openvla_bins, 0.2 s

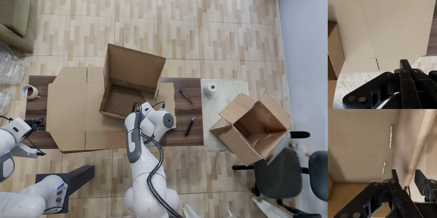R -178 59 1071, -58 3 81, -22 96 -18, 31. L -593 54 872, 1 -29 96, -99 -11 -2, 0. Camera 1250, 10 -15 -98

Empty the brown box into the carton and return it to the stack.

125 128 132 128 128 128 90 128 128 128 128 128 128 0
